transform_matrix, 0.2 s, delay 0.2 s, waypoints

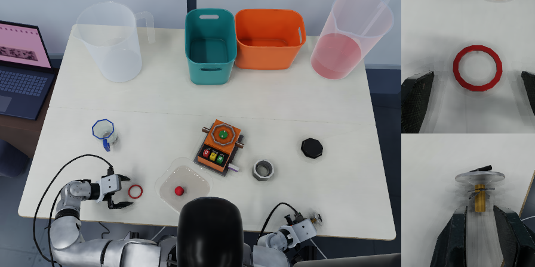R 130 -312 22, 45 -77 -45, -88 -47 -6, 22. L 204 248 20, 20 -75 -64, -97 -26 0, 74. Camera -16 21 990, 41 1 -91, 5 -100 1
right matrix: 0.164 -0.880 0.446 0.130 -0.426 -0.471 -0.773 -0.312 0.890 -0.063 -0.452 0.022; gripper: 0.022
left matrix: 0.166 -0.966 0.196 0.204 -0.614 -0.257 -0.746 0.248 0.772 0.003 -0.636 0.020; gripper: 0.074

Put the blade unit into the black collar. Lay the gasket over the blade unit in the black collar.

right matrix: 0.158 -0.880 0.448 0.136 -0.430 -0.470 -0.771 -0.323 0.889 -0.071 -0.453 0.009
left matrix: 0.158 -0.969 0.189 0.206 -0.614 -0.246 -0.750 0.236 0.773 0.003 -0.634 0.008; gripper: 0.075
